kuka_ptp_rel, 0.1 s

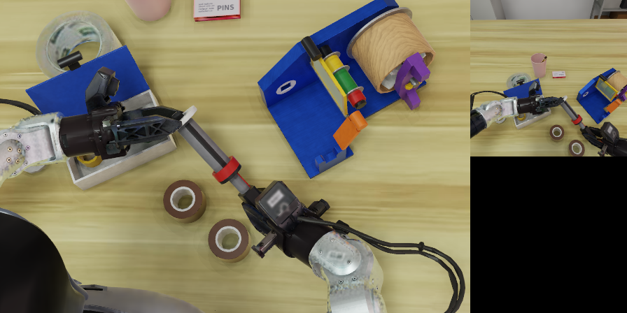R joints 21 -32 8 -22 12 15 40, 202 -98 57, 55 68 -48, -75 65 7, 20. L joints -41 43 -60 22 -94 20 -49, 283 -4 127, 18 -98 -5, 55 14 -82, 45. Camera 1 -204 877, 30 15 -94, 6 -99 -14

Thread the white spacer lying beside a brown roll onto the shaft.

R: GRIP(0.0)
L: PTP_REL {A1 1.05, A2 -0.96, A3 -0.33, A4 -0.79, A5 0.61, A6 -1.17, A7 1.14}
L: GRIP(41.3)
